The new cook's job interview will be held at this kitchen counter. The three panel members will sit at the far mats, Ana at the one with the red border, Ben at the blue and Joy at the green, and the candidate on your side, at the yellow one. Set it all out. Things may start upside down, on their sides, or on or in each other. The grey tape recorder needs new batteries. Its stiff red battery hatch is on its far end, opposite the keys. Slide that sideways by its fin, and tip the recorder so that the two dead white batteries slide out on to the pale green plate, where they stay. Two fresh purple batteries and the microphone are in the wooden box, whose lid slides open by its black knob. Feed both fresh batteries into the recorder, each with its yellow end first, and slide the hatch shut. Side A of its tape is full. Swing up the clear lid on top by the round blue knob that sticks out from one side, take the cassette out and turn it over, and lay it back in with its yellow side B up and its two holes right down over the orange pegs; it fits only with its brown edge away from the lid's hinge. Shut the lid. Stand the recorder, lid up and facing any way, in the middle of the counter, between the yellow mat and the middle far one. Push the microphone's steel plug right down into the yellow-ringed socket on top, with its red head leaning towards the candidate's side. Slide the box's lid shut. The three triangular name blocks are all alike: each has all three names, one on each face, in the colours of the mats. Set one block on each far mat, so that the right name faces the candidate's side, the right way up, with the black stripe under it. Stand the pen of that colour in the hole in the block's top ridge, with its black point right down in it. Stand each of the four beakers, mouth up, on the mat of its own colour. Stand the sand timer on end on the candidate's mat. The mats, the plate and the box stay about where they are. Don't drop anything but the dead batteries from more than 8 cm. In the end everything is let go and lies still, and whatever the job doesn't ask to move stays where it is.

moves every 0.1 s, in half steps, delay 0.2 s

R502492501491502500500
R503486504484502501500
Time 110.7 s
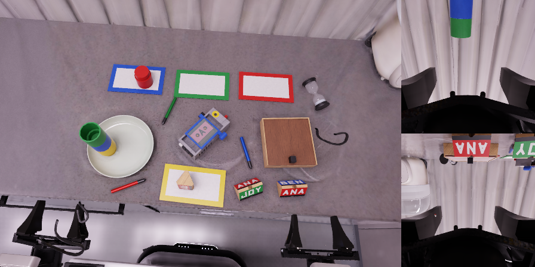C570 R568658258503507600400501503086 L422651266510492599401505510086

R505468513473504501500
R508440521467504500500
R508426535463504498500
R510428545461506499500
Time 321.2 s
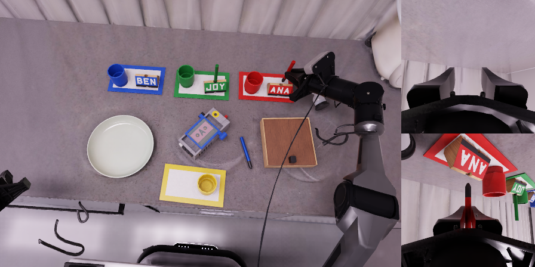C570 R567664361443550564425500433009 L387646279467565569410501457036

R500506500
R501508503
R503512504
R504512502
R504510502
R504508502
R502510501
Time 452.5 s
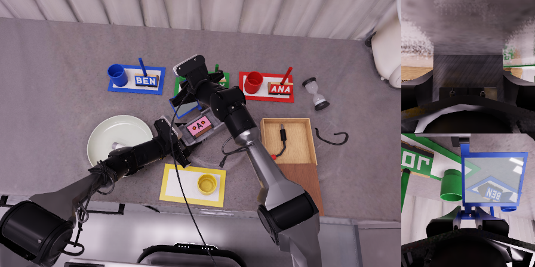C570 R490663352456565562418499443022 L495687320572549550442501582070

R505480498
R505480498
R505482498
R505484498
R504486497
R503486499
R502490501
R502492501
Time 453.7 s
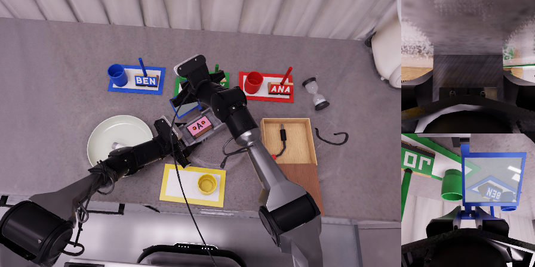C570 R491662352456565562418499443022 L495687320572549550443501582070

R499494502
R499494502
R501494503
R499496502
R499494502
R499496502
R499496502
R499496502
R499496502
R499496502
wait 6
R502500501500500500531
R502500501500500500531
R502502501500500500524
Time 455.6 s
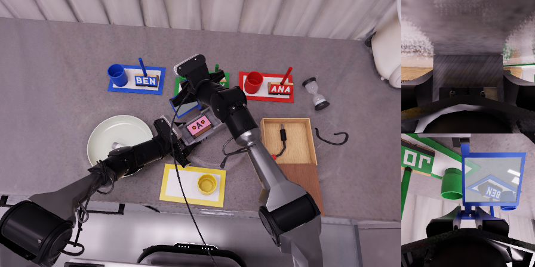C570 R491662352456564563418500443024 L495687320572549550442500582070

R502512496496500498505
R502514496
R500514496
R502514496
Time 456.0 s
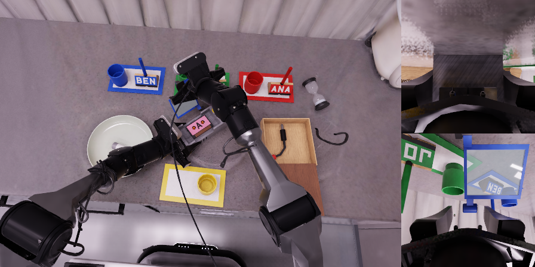C570 R491660353456563564418500443051 L495687320572549550442502581070

R502514496 L502500501502500501517
R500512496 L502500501502500501517
R500510496 L502500501502500501514
R501510498 L498508499
R501508498 L498512499
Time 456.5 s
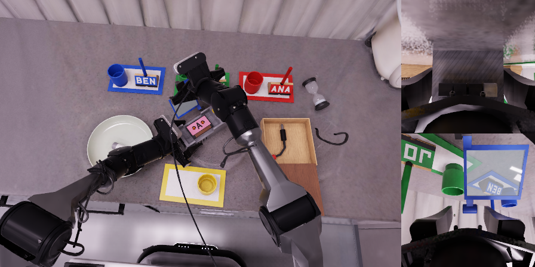C570 R491660352456563564418500443051 L495685320572547550442501582085

R500506500 L496512498
R500504500 L496512498
L496510498
L496510498
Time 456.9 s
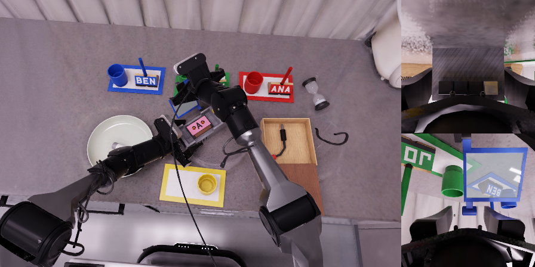C570 R491661352456564563418500443051 L496685320572547551442500582085

L495506496
L494502495496498503500
L489494490
L486486487495500502500
L477474478
L470470475
L461468475
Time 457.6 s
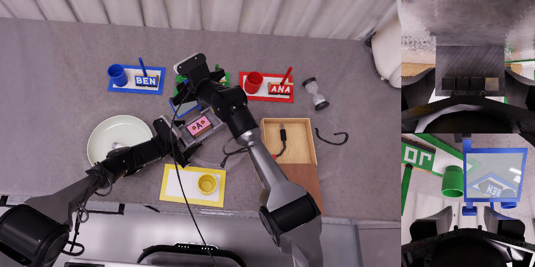C570 R491661352456564563418500443051 L495684319572548550443501582085

L456468477
L453468491500486500500
L453470506504474497500
L456474508501460494500
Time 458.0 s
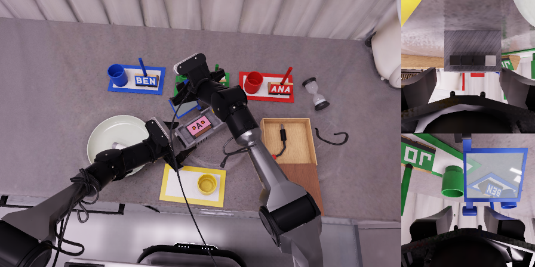C570 R491661352456564563418500443051 L491678315572548550443501582085

L460480505497452492500
L468478494490452489500
L471476486486454487500
L473466483479460483500
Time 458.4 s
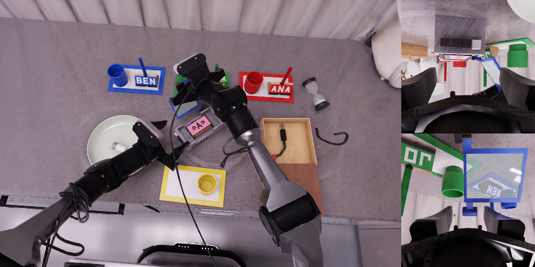C570 R491661352456564563418500443051 L484671315562545565427503568085

L473458483475464482500
L468446489473466478500
L466432497475468479500
L477446502484478483500
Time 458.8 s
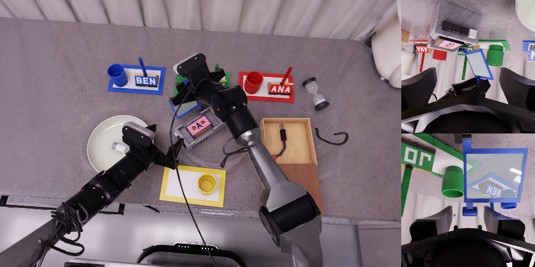C570 R491661352456564563418500443051 L479665312549548573413517547085

L478444505485480484500
L472440507485476484500
L476450509488480488500
R506496487 L477442507488484483500
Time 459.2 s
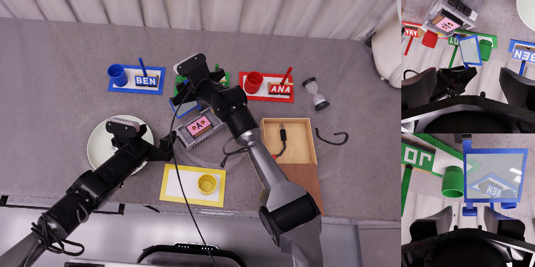C570 R491661352456564563418500443051 L475655311543551574410532531085

R514494476498500499500 L480436506487488481500
R530488456491500496500 L478426505483494470500
R542478440488500492500 L475422506481500465500
R544496426484500488500 L473436510486506465500
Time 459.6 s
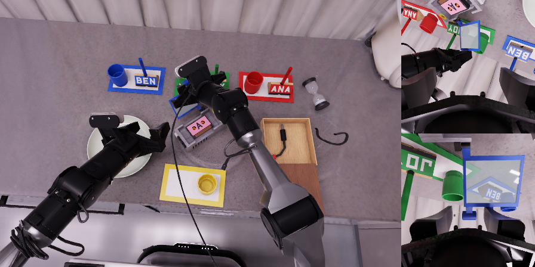C570 R492662350457565562418499443051 L471644311542553573413546518085

R540514420480502486500 L475450510487510467500
R532522427482502487500 L477464511490508471500
R524536425479502488500 L473470514491508472500
R515542427479500488500 L471476515490508473500
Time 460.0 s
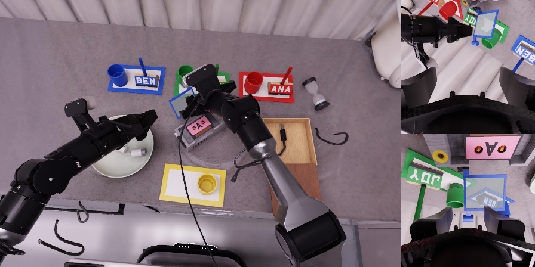C570 R499661339461573556417500444051 L467633311555548568425565514085

R510542432481498489500 L473480514491508476500
R505534447485498490500 L484490510492508480500
R504532455486498491513 L488502512492506485500
R501532461488498492513 L490508513491506487500
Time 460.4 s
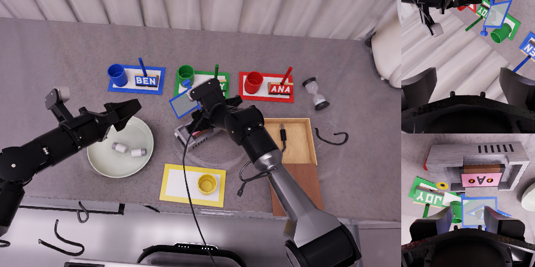C570 R503665329466580550417499445051 L461626313562541567436575514085

R500532462488498492507 L490510513491506487500
R500532467488498492500 L492510512491506487500
R501530470488498492500 L495510511490508489500
R500524476490498493500 L501512507489508490500
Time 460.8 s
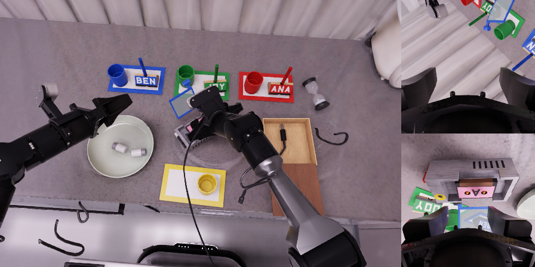C570 R504668325468582547417499445063 L458624315564537567441579513085

R499524479492496494522 L501514507491508491500
R496526480492496494522 L498516508491506491500
R496528480492496494511 L496516509491506491500
R495526482492498494500 L498516508491506491500
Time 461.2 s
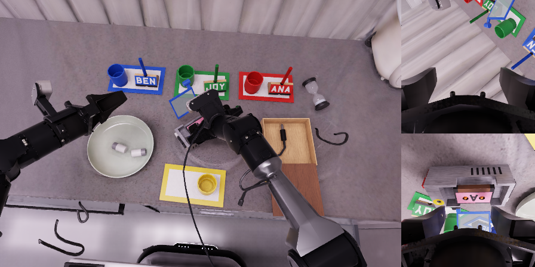C570 R504669323470584545417499445079 L456624316565535567443581512085

R497524483492498494500 L504516506490506493500
R496524485491498496500 L510516502490508493500
R498522486491498496500 L511516501490508493500
R498522486493498497500 L511516501490508493500
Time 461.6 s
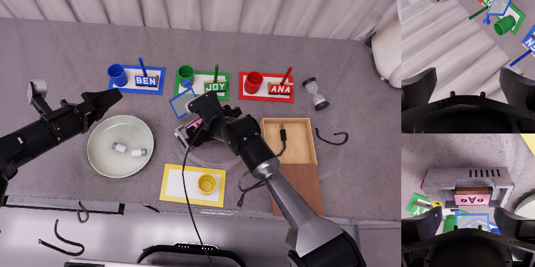C570 R504670322470584544417500444084 L454624317564535568444582511085

R497522488493498497500 L511516501492508494500
R497520488493498497500 L511512501494506495500
R498518490493498497500 L506506501497504496500
R499516493495498497500
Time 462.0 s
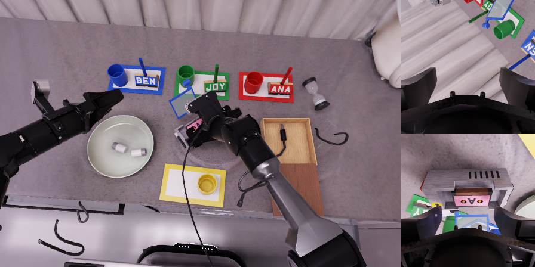C570 R504670322470585544417500444084 L455625317566536566446583510085

R500514496
R501510498
R500508500
R500504500
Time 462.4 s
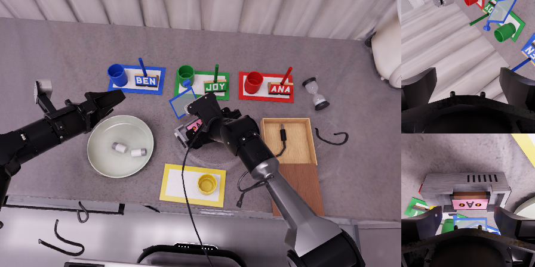C570 R504671320471586542417499444084 L455626317568535565447584510085

hold
hold
hold
R493504506
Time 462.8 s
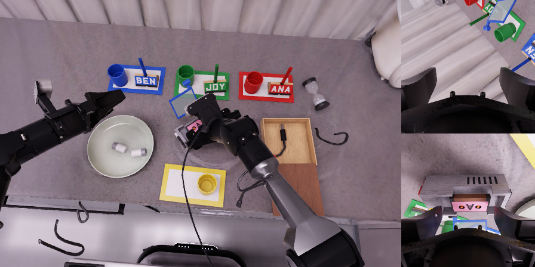C570 R504672320471586541417499444084 L455626317568535565447584510085

R487510509504498502500
R484516515
R484516519
R486518520
R485518522504498502500
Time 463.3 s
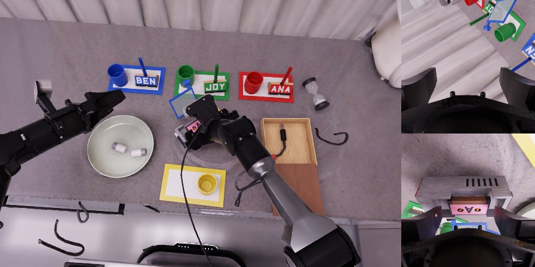C570 R503675321471587541418499443084 L455626317568535565447584510085

R486514520
R487510518504498502500
R490498515
R492490512
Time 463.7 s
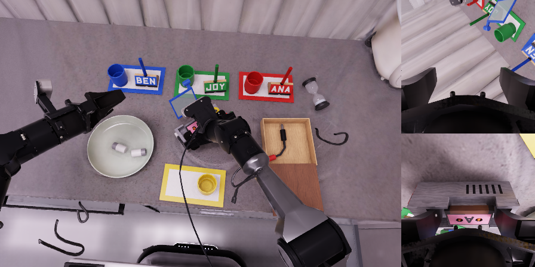C570 R502681323472587539418499442084 L455626317568535565447584510085

R494490508
R494490508
R494490508
R495490506
R497492505502500501460
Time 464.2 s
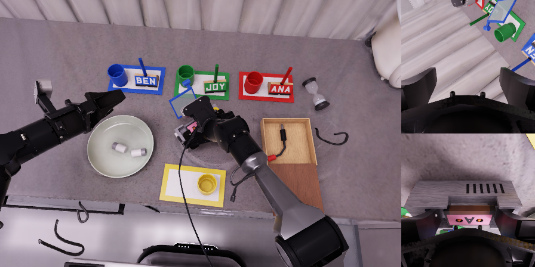C570 R501681324471587540418500442084 L455626317568535565447584510085

R498492504502500501460
R499494502502500501460
R500496500500500500460
R500496500500500500460
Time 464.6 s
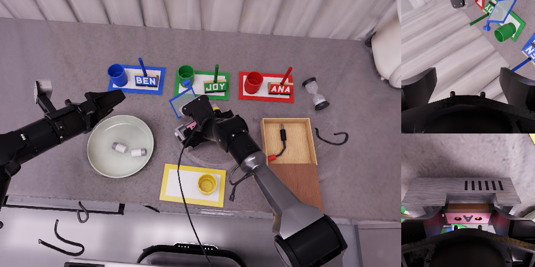C570 R500681324471587540419499442072 L455626317568535565447584510085

R502482496
R503468493496500498490
R502460496498500499490
R501456498502500501490
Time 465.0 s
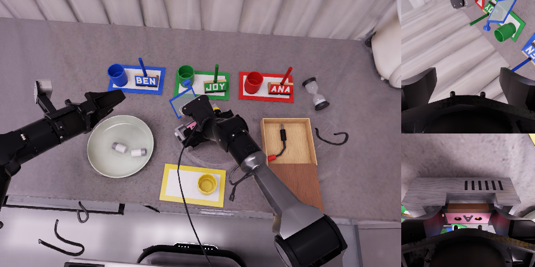C570 R500680324471587540419499442072 L455626317568535565447584510085

R503470499
R504480497
R506484496
R506486496
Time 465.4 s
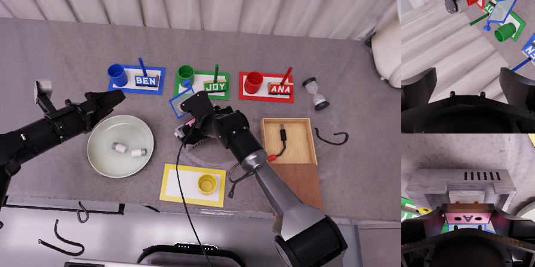C570 R499676325470587540419499441072 L455626317568535565447584510085

R506486496
R505488498
R503492499
R503496499
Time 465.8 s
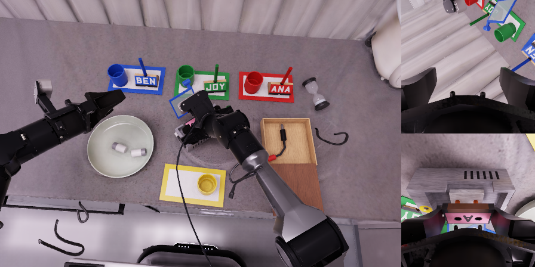C570 R499675324470587540419499441072 L455626317568535565447584510085

hold
hold
hold
hold
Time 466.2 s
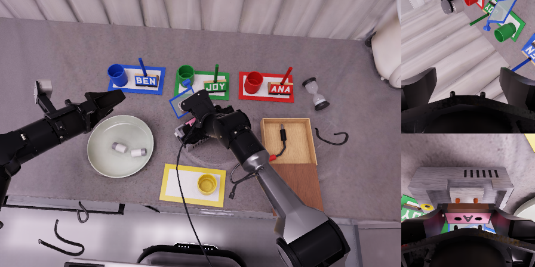C570 R500674324470586540419499441072 L455626317568535565447584510085

R497496496493506506490 L514488498499506493500
R494488490485512513490 L531478495498512486500
R488474492478518523490 L552468498498520477500
R486466493475524530490 L564464500498524472500
R484466497473526534490 L567470503497524474500
R484472497470528535490 L564478504498524477500
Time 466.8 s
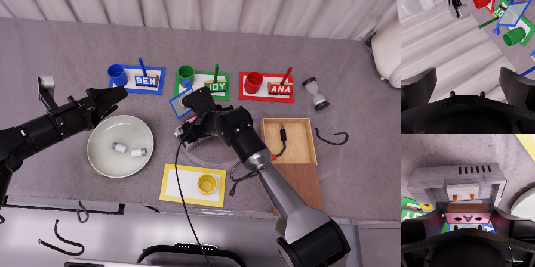C570 R499670323467587537416491447072 L459623317574530561454588512085

R485478495466528535490 L549488503497518483475
R485484495465528537490 L535496501497514488475
R484484492463528536490 L521496497499508493487
R482484491463526536490 L515494492502506496500
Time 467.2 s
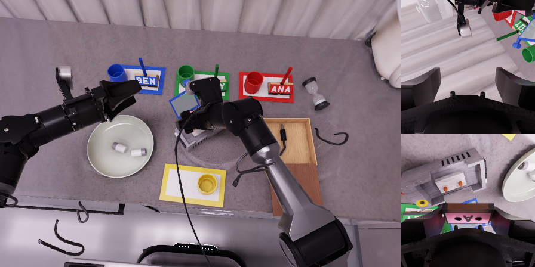C570 R497663323459585533412472461072 L467621319581523553465593514074

R480482491463526536490 L513490491501506498500
R480482491462526537490 L511490490501506498500
R480482491462526537490 L510492489
R479482492462524537490 L510494489
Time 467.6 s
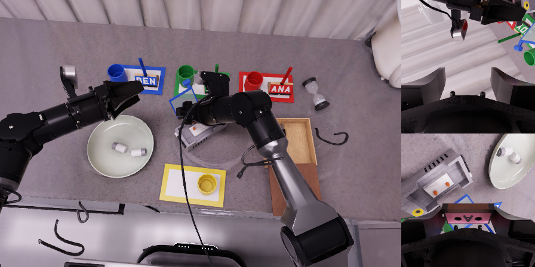C570 R496658322448581527415450485072 L469621320583522552467593514061

R477480492461524537490 L509494491
R477478492460524538490 L506494492
R476476491460524538490 L503496495
R476476491460522538490 L501496498
